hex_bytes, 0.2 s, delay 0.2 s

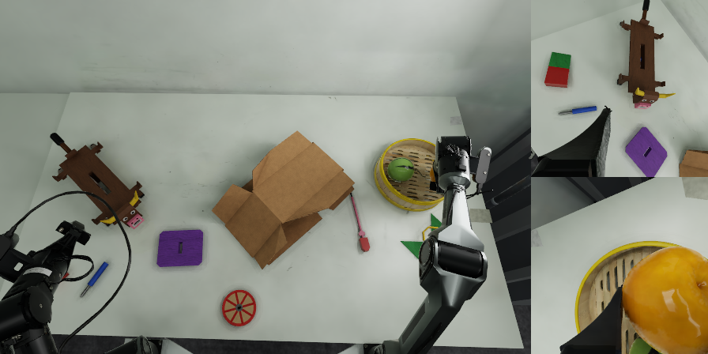R 481 829 397, 38 91 17, -26 28 -92, 78. L -415 644 152, -31 74 60, 62 -33 71, 100. Camera 943, -1 91 43, 100 2 0

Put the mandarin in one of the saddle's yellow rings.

83996478080884A72547A800800800800800800000
